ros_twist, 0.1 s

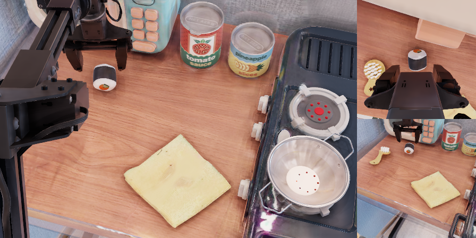R 413 96 60, 0 1 -100, 29 -96 -1, 51. Camera 6 -129 594, 53 14 -84, 26 -97 0

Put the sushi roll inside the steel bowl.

twist: {linear: {x: -0.009, y: 0.002, z: -0.070}, angular: {x: -0.01, y: 0.07, z: 0.00}}
gripper: {position: 0.051}
